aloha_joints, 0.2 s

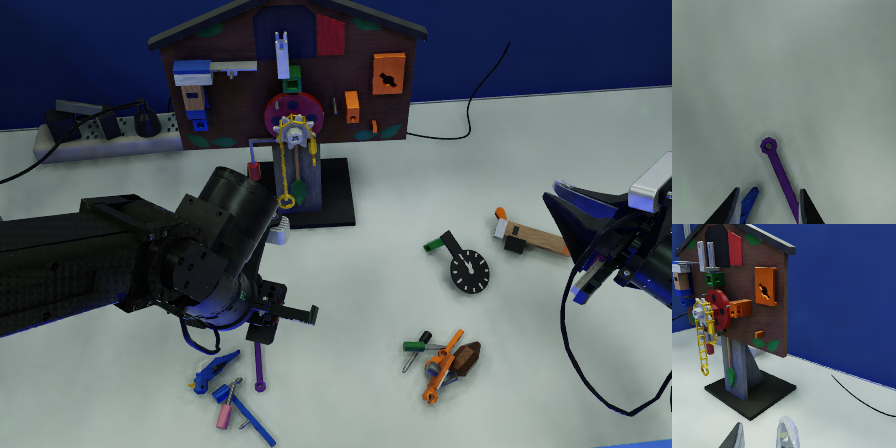R joints -11 95 21 85 -49 7, 368 -239 187, 77 63 9, 63 -77 0, 16. L joints -36 99 66 -30 -8 -13, 338 84 67, 39 -15 -91, -35 -94 1, 28. Camera -43 22 618, 68 -6 -73, -9 -100 0
[-0.633, 1.725, 1.156, -0.527, -0.147, -0.233, 0.32, -0.187, 1.666, 0.367, 1.491, -0.859, 0.128, 0.18]

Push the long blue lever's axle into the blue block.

[-0.660, 1.716, 1.195, -0.862, -0.086, -0.310, 0.31, -0.187, 1.666, 0.367, 1.491, -0.859, 0.128, 0.16]
